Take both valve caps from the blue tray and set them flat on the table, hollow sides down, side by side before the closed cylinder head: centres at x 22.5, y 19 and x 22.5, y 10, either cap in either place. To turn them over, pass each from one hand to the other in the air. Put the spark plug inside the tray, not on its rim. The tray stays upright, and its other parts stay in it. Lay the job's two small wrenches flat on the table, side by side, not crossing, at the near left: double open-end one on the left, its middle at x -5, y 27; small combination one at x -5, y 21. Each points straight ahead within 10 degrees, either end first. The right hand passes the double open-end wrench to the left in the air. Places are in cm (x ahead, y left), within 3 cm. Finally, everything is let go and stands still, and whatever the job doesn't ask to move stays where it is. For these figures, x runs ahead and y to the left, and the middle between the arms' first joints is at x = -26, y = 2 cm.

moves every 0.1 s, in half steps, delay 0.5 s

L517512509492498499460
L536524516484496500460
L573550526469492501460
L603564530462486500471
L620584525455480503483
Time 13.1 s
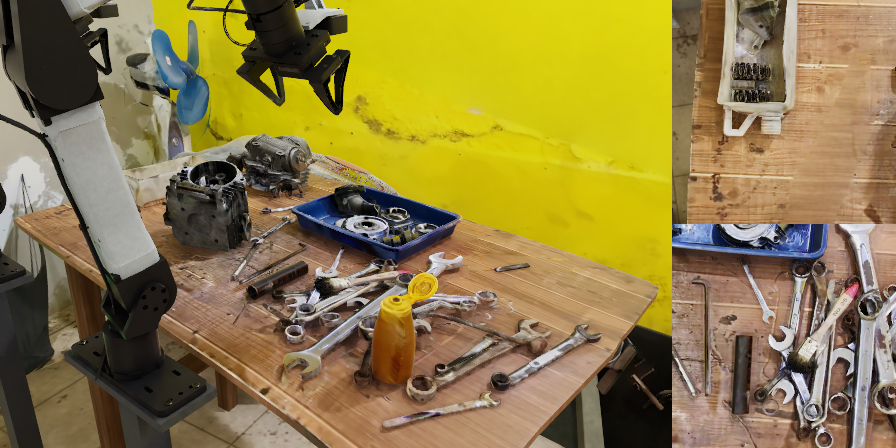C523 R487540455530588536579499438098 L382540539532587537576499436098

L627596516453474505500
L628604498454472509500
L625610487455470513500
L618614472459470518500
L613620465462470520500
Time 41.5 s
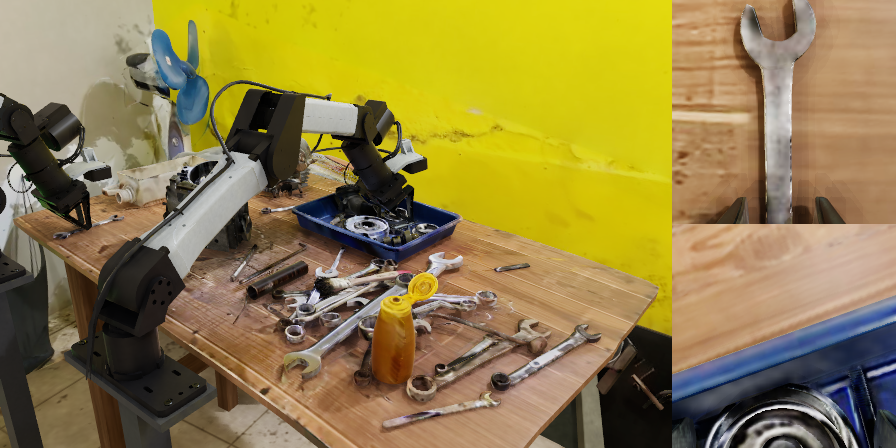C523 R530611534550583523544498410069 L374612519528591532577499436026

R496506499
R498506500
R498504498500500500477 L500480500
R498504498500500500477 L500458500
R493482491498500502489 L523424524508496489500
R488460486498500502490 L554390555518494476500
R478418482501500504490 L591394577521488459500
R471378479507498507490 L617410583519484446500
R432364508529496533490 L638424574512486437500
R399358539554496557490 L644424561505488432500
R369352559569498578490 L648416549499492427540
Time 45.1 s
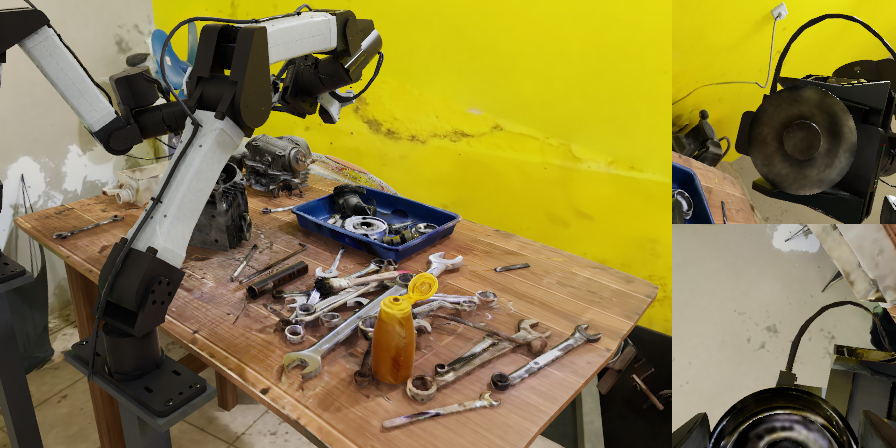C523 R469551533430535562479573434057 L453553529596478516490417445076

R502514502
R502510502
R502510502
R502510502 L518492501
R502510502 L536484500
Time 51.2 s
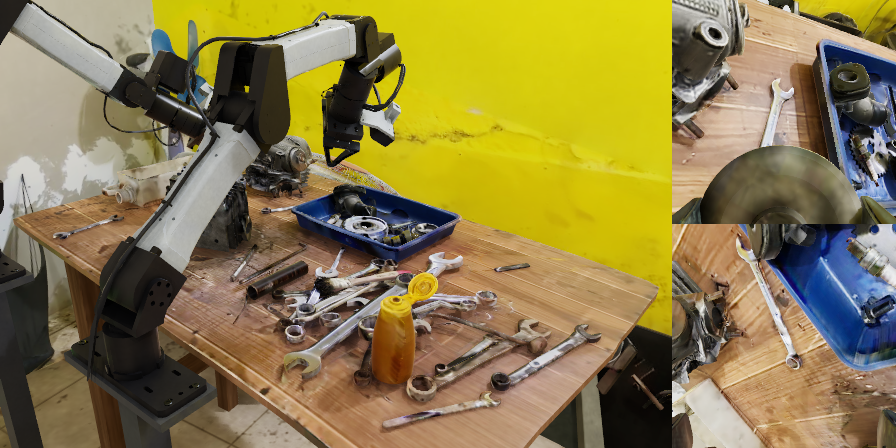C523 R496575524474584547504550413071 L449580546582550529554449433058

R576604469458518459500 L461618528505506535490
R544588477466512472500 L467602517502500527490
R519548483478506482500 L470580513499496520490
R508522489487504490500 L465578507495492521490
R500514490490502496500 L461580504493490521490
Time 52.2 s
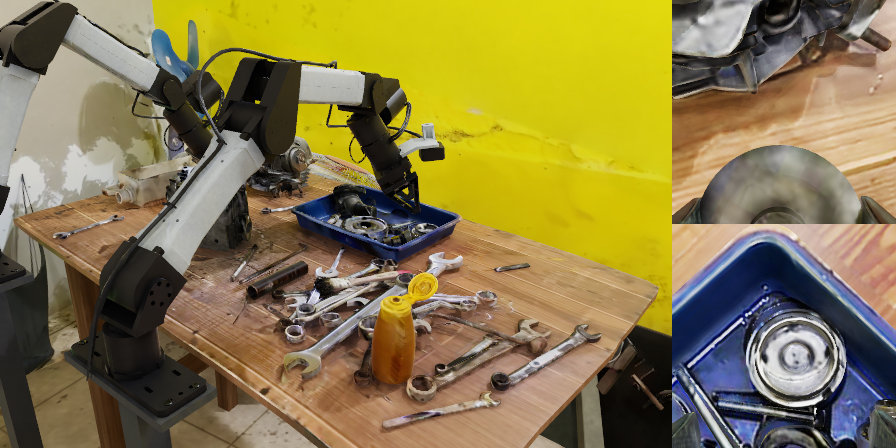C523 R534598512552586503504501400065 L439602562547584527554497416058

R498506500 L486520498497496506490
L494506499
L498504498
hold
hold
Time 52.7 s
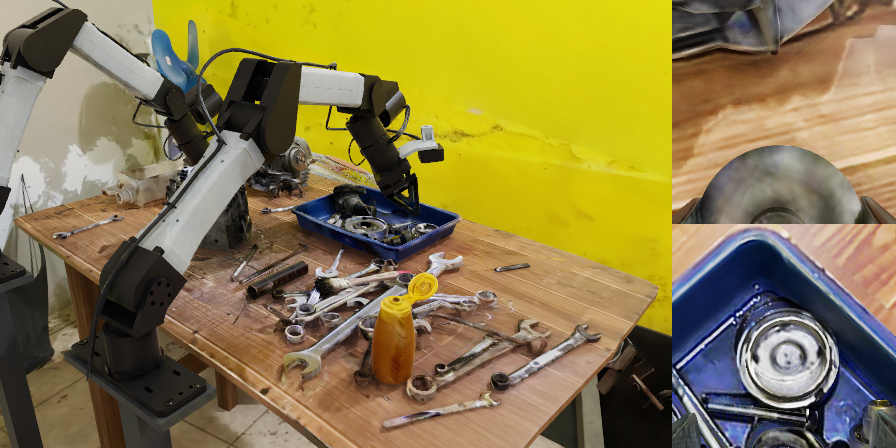C523 R534598511552585500504498400065 L436609562541587527556499417058

R502496502
R502496502
R502494502
R502494502
R502496502
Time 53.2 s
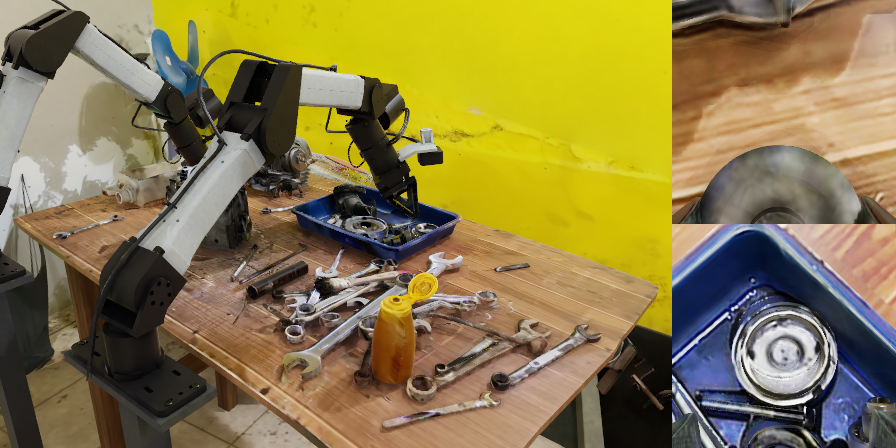C523 R534600511552586499504497400065 L434612562539588526558499418058

hold
hold
hold
R512516500500508498500 L500500500500500500514
R522536499501516496500 L500500500500500500511
R529552496501518496500 L500500500500500500507
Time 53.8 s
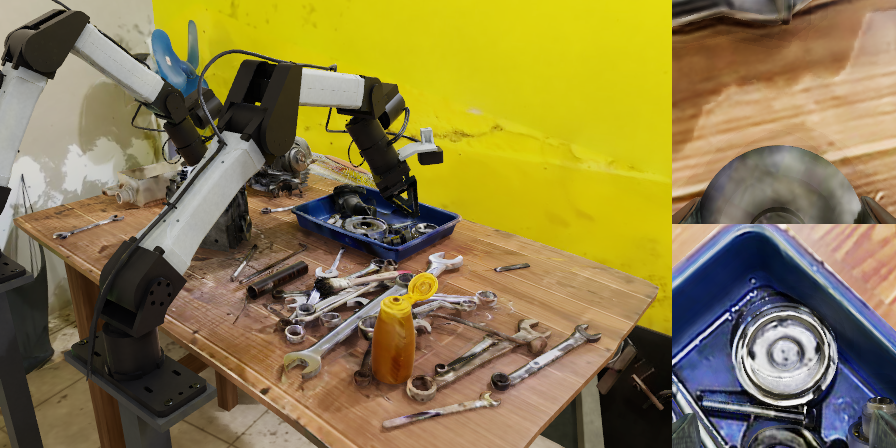C523 R534600511552586499504497400065 L434612562538589526558499418058

R532560489498518498500
R530544492500512498500
R531526495503508496500
R531514493505508497500
R532512491505506497500
R526510490503506496500
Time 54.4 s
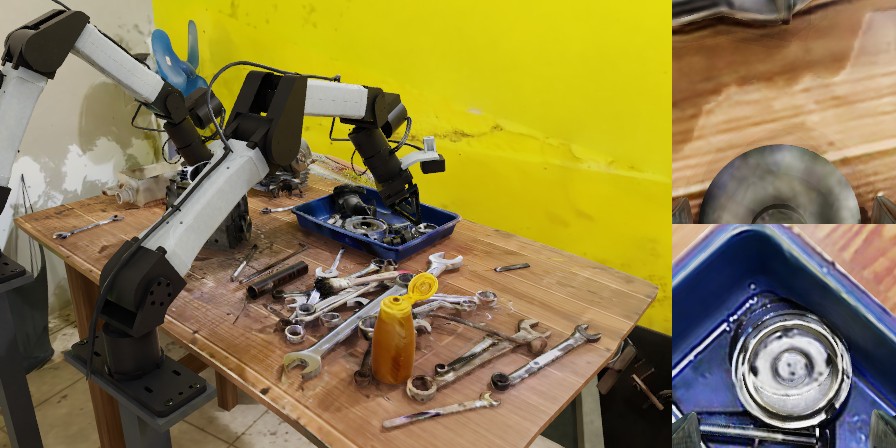C523 R536606512553585496500496400065 L434612562538589526558499418069

R518508491
R514508490
R512506490
R512506490
R512508490
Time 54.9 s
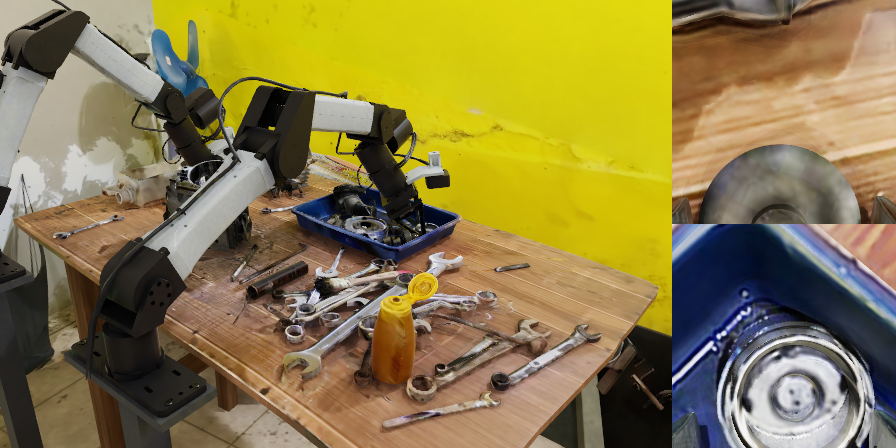C523 R539611512553585495497497400065 L434612562538589526558499418069

R509508491
R507506491
R503506494
R501504496
hold
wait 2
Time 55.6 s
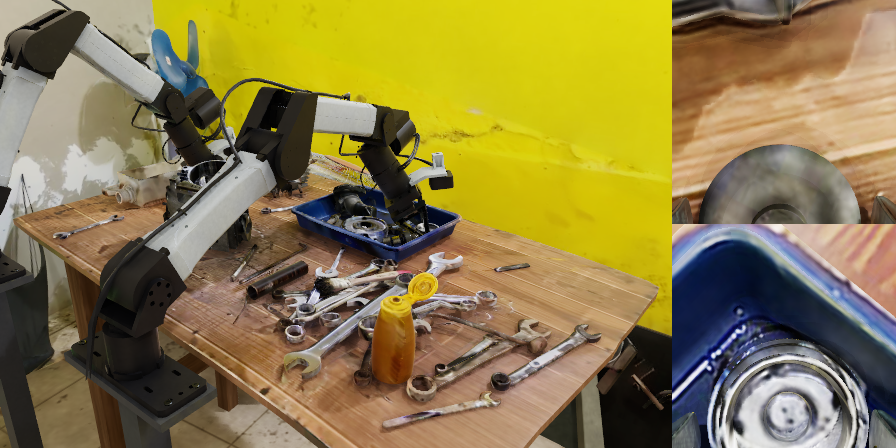C523 R541612512554584495496497400065 L434612562538589526558499418069

R498500500500500502481 L500476500
R498500500500500502481 L500452500
R500478502500496500489 L524422502503490478500
R502456502500492498489 L557384511511482453500
R497416508505476495489 L575366498510474425500
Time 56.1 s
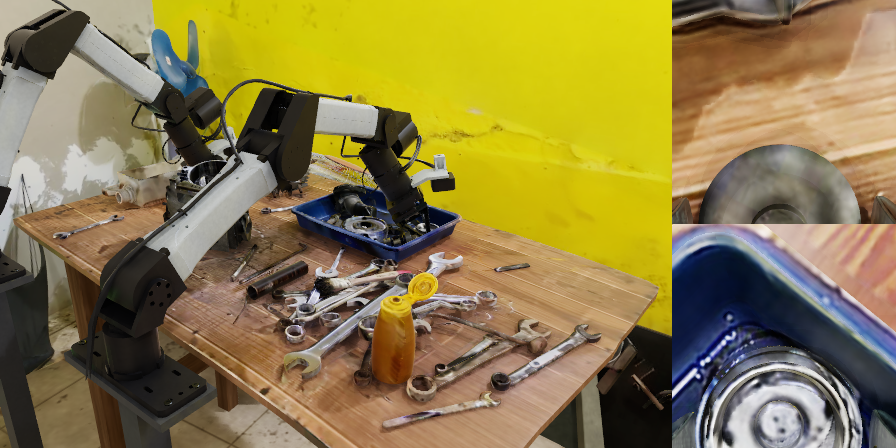C523 R541612511554584495495497400065 L434612562538589526558499418069

R490376513509462491490 L575374471498472411500
R445366542532456513490 L564390437483478404500
R403362574556456533490 L558402414473486403500
R364382596570460557490 L550390399465498401508
R336404604571462574490 L545376394463508403508
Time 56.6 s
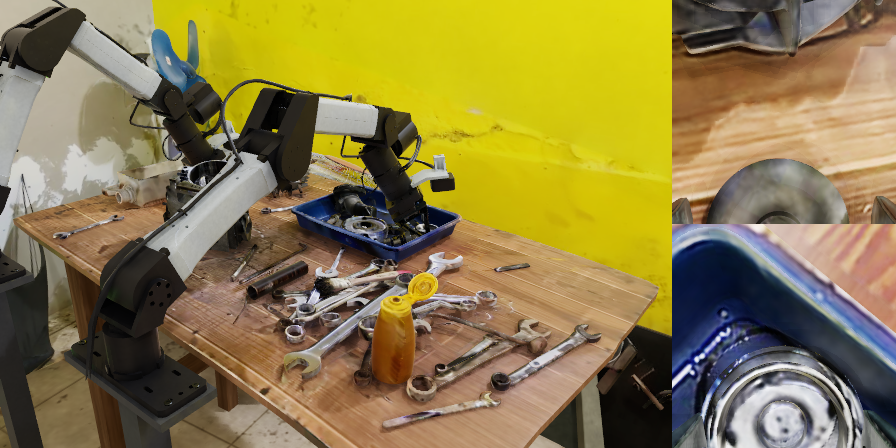C523 R541612511554584494496495400058 L437606564546583531563495422069

R315408595568466585490 L538366386458522404500
R304394589567468591490 L533362380456532406500
R300362576566470593490 L525372376456542416500
R302338562564470593490 L521384376457548426500
R307322541558470594490 L516414397462546447500
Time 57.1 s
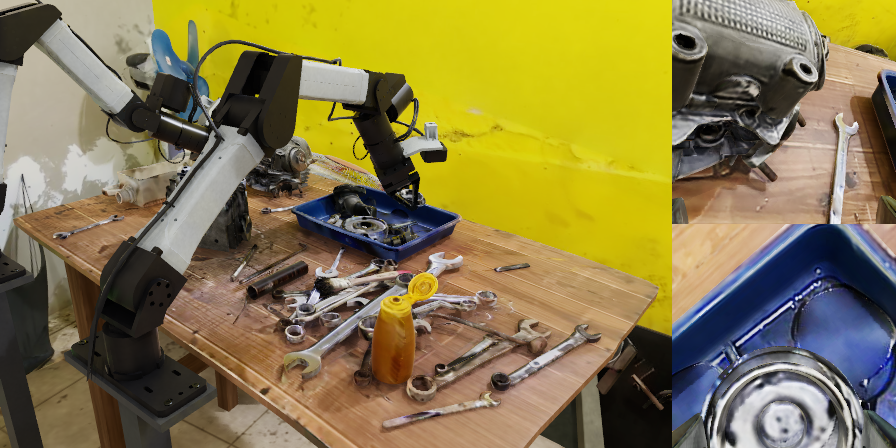C523 R531596518539589522514518403058 L448585557583538541555453431074

R308316525552468595490 L513446419467540464500
R323318507546466592490 L510484449476528484500
R337316495543466586490 L509504467484518496500
R368334488538470571490 L507508479492512501500
R394354481530474555490 L507502481496508501500
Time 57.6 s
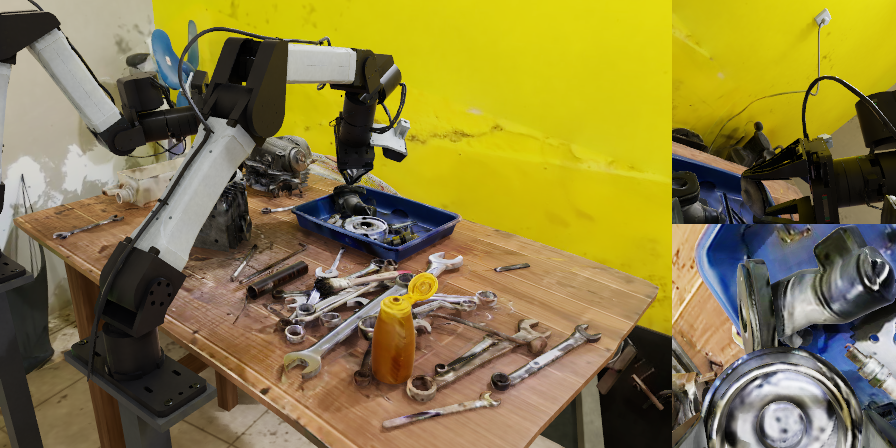C523 R502585530486583554505555416058 L452558538596483522501423436076

R422390482522480538490 L507500481498508502500
R446416485519486523490 L507500483500506500500
R457428487518488513490 L504500484
R463432488517490509490 L504500490
R465434489517490505490 L501500494
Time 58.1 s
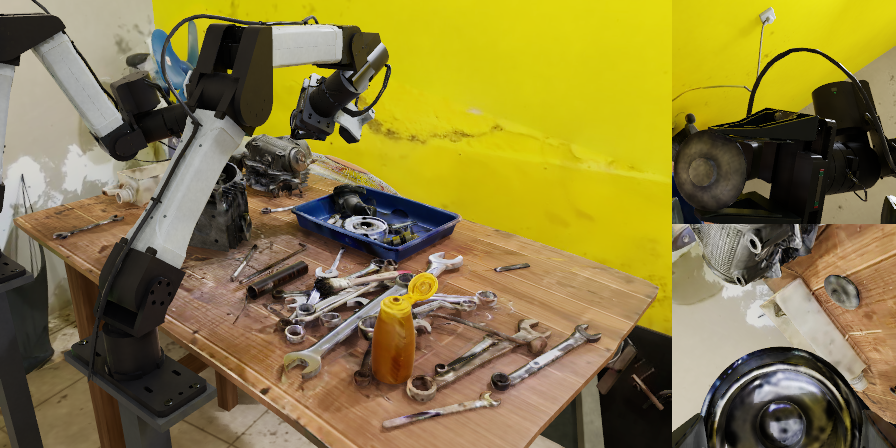C523 R478564533444553564483568428058 L453553532595474514485417447076

R467436489516490504490
R471444489516492502490
R481462493510494502490
R490484496506496501490
hold
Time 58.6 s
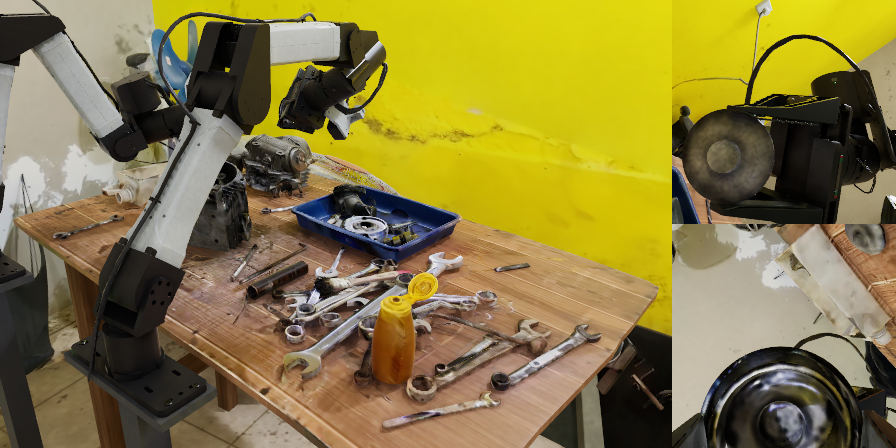C523 R474560532437545563477567429058 L454554530596474511483416448076

R502508502
R502508502
R502508502
R502508502
R502508502
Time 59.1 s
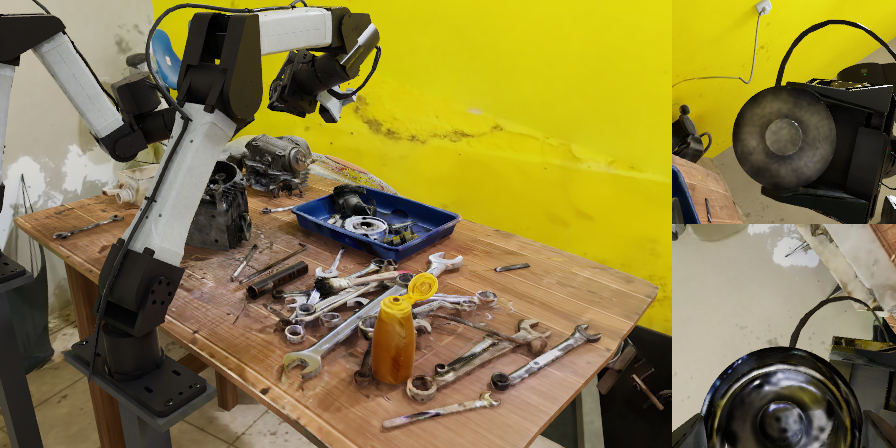C523 R470551531434539564478572434058 L454554529596474511483416448076

R502508500
R502508502
R502508500
R502508500
R502508502 L520492503
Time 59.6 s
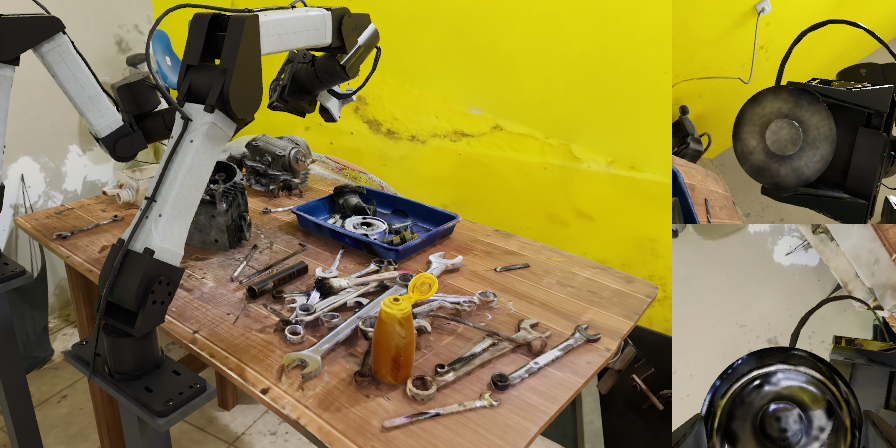C523 R470551531433538564478572434058 L454554529596474511483416448076

R502508500 L542486505
R502508500 L566476506504500501500
R502508500 L577466512507498497500
R502508502 L566466516505496497500
R502506500 L556472517505494497500
R502506500 L534480517503494496500
R502506500 L520486515503494496500
R502506500 L510490514
R502506500 L508490511
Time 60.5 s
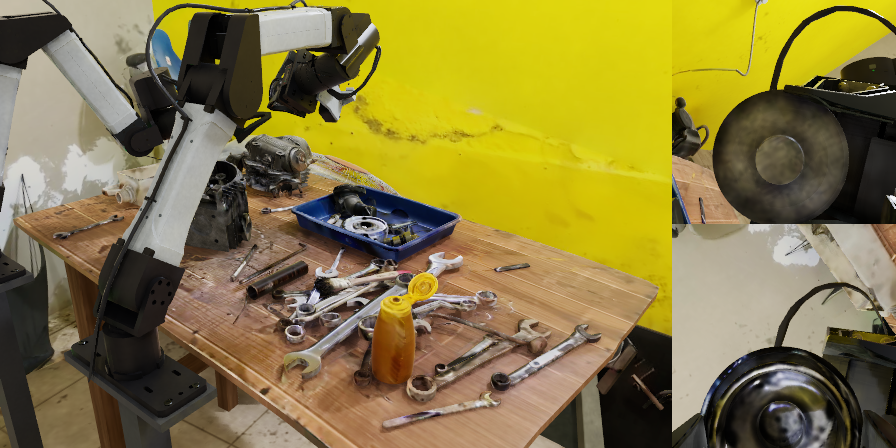C523 R470551531433538564479572434058 L464552528597475508483416448076

R502506502 L508490511
R502504502 L509490509
R500502500 L507492509
L503496505
L502498502500498500470
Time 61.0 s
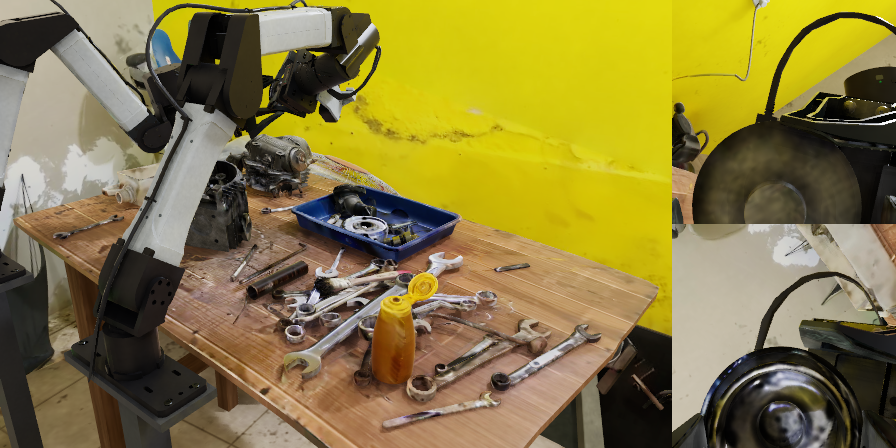C523 R470551531433539564479572434058 L468550529596475509483417447076

L502500502500500500470
L500494498502502498486
L499490494502502498489
L499492496502502498489
L499492496502502498489
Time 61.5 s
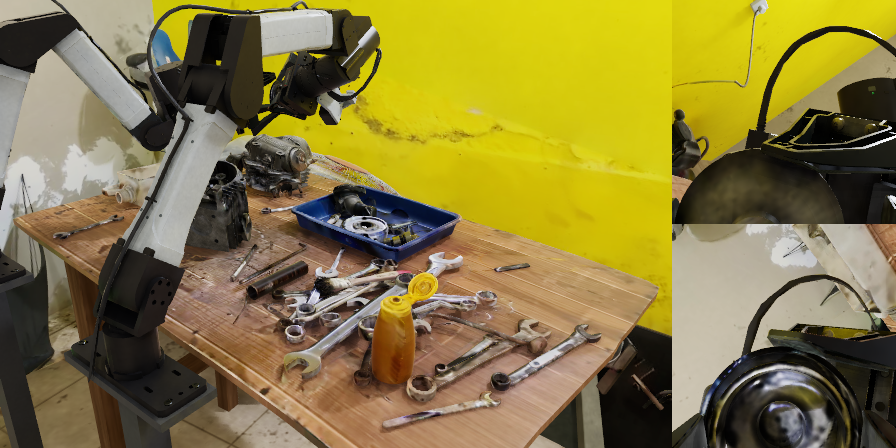C523 R470552531433539564478571434058 L469550531596474511484417447068

L499492496
L499492496
L499492496
L499492496
L499492496
L499492496
L499492496
L499492496
L499492496
L499494496
L499494496
L501494496
L501494496
L501494496
R502498500500500500515 L498494498
R502498500500500500515 L498494498
R517500495500500500511 L480500509502498502490
R532498491500500500500 L461510526499492506490
R553528484507494471500 L464546549506480529490
R576568478513492445500 L471592568508466552490
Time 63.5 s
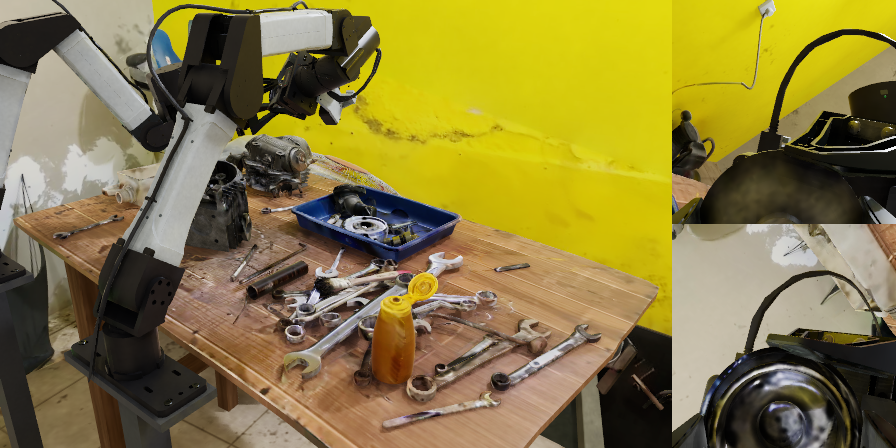C523 R470552531433539564478572434058 L469550531596475512485417447058

R584612465511482419500 L472624573519462570490
R580634452507474404500 L467632570530462578490
R573630432502462395500 L459626570540468581490
R570612416499452392500 L456614574548474582490
R570592402494442394460 L458598576550486581490
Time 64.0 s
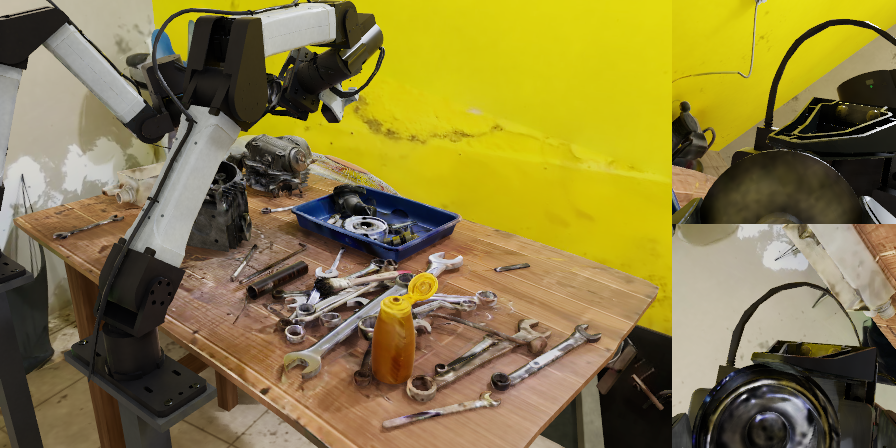C523 R472552528435544562483571432072 L468550531598481508489418444058

R571586394490436397460 L455596578550494583490
R569586381481430404472 L453602578546504584490
R566584373471426411491 L452624575541512589490
R560572374466424422495 L441640568534520594490
R556558377464426432500 L432634560528526593490
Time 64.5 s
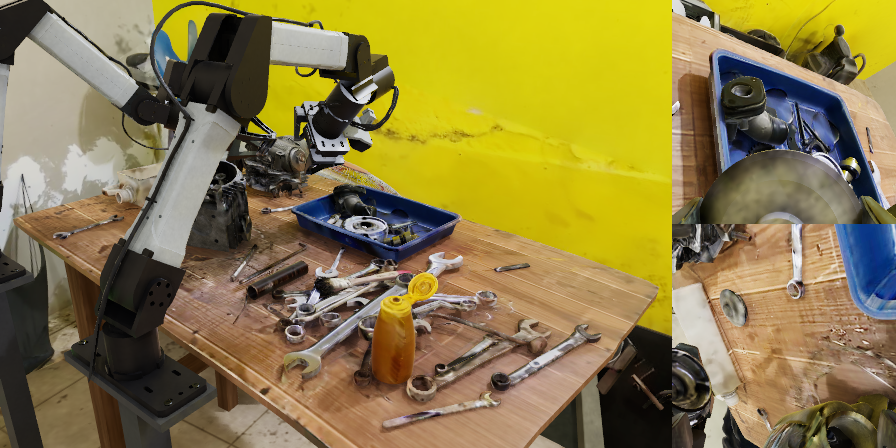C523 R483578516457575550535565433062 L463577536591536518539435435058

R546538402470438447500 L439626551523522572490
R536522423476450460500 L450622547520516552490
R527508456486468475500 L456612534513506536490
R520500477492482487500 L459602528506498527490
R516496490497492493500 L462576524505494521490
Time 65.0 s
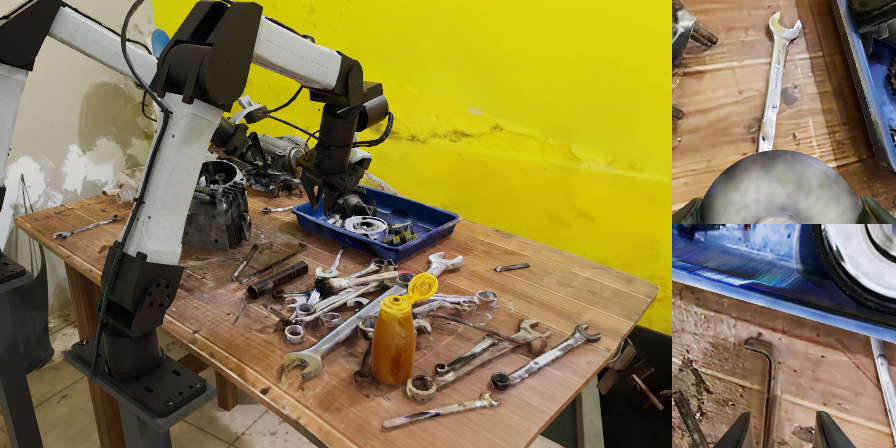C523 R491596494487596524586523454024 L457592542563576519553476418058

R511494494 L458568520501490520490
R509494495 L455568517499490522490
R509494497 L457566516497488520490
R506494499 L457566516497488520490
R504494501 L457568516497488520490
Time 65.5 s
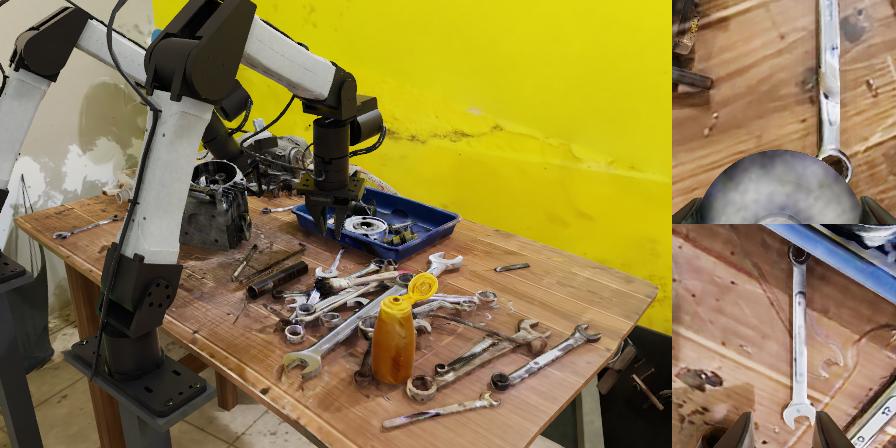C523 R494601483502599510597501477024 L455604546550585519544495410058

R502494502 L460560512497488518490
R502494502 L471540506498492514490
R502494502 L488516502499496506490
R502494502 L496502499
R501496504
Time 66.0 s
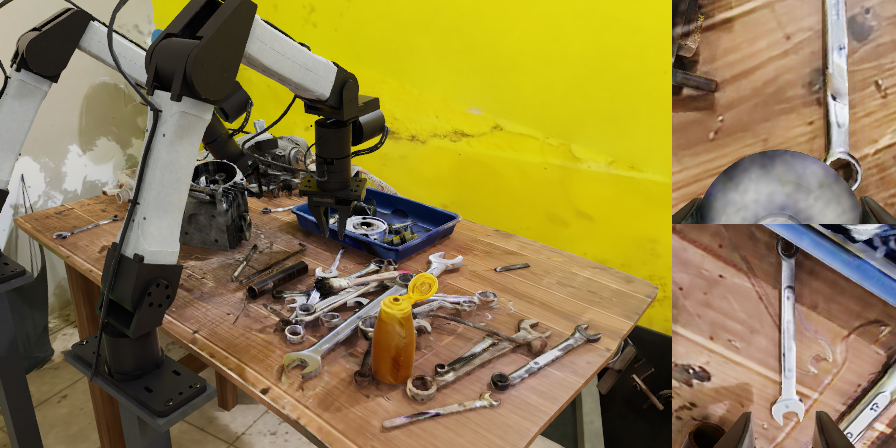C523 R495601482503600510597500478024 L454606547548585520544496410058

R502496502
R502496502
R502496502
R502498502
hold
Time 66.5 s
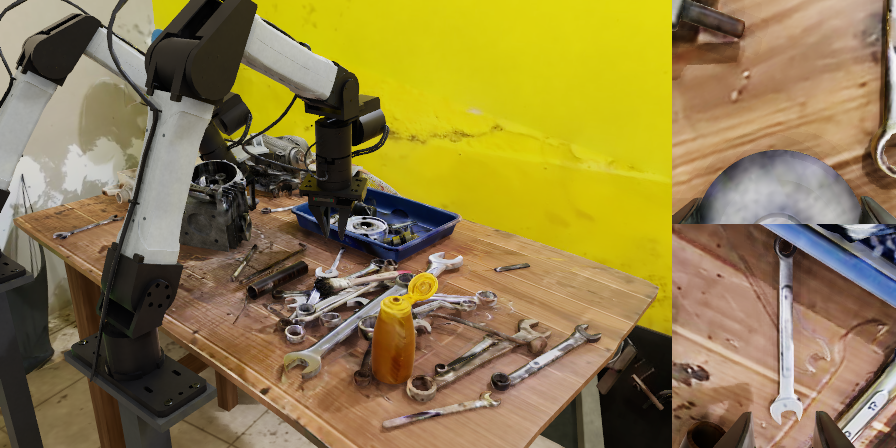C523 R495601482503599510597499477024 L450612548541588521547499412058

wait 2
R502516502 L500498500500500500514
R503532505 L500498500500500500511
R501554506 L500496500500500500507
R494578499
R485590490491500507500 L502496502
R480594485488500510500 L502496502
R478586484488500512500 L502496502
R480580487488500510500 L502496502
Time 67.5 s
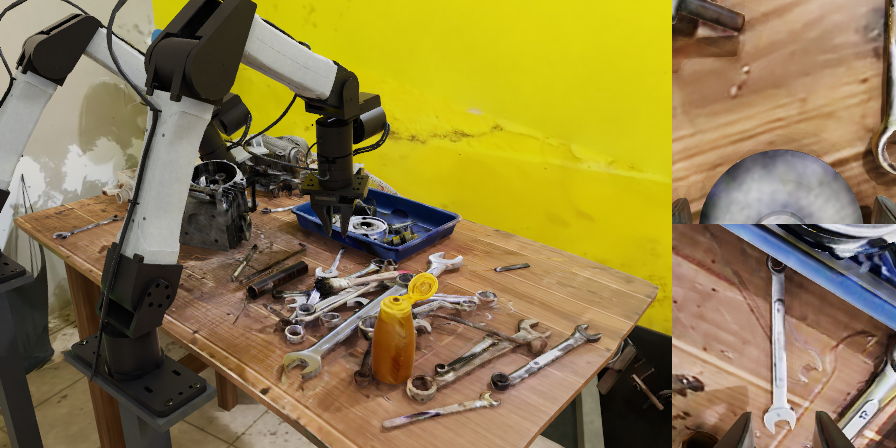C523 R497600484506599513597497477024 L450612548541589521547499412069

R480566487488500510500 L502496500
R478558482488500510500 L502496500
R478552482488500510500 L502496500
R478550484488500510500 L502496500
R478550484488500510500 L502496500
